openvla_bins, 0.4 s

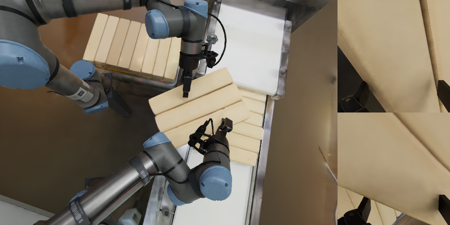R 201 64 657, 28 -37 88, 43 -77 -46, 88. L 73 -92 690, -3 75 66, -10 65 -75, 88. Camera 969, 6 -19 -98

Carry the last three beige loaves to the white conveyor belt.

134 142 129 128 130 133 254 137 141 130 129 128 133 255
